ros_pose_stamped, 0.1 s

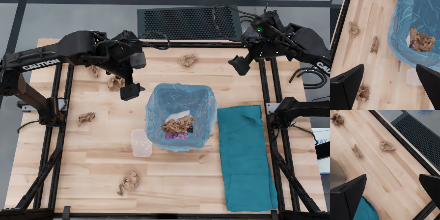R 176 -246 249, 36 45 -82, 78 -62 0, 79. L 65 90 281, 10 -50 -86, -99 -16 -2, 77. Camera -298 11 1019, 32 0 -95, 1 -100 1
right_pose: {position: {x: 0.1764, y: -0.2458, z: 0.2491}, orientation: {x: -0.860, y: -0.413, z: -0.269, w: 0.131}}
right_gripper: {position: 0.0794}
left_pose: {position: {x: 0.0654, y: 0.0896, z: 0.2805}, orientation: {x: 0.732, y: -0.628, z: 0.206, w: 0.164}}
left_gripper: {position: 0.0771}

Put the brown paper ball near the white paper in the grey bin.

right_pose: {position: {x: 0.1765, y: -0.2458, z: 0.2490}, orientation: {x: -0.860, y: -0.413, z: -0.269, w: 0.131}}
left_pose: {position: {x: 0.1334, y: 0.1412, z: 0.1854}, orientation: {x: 0.808, y: -0.575, z: 0.111, w: 0.065}}
left_gripper: {position: 0.0775}
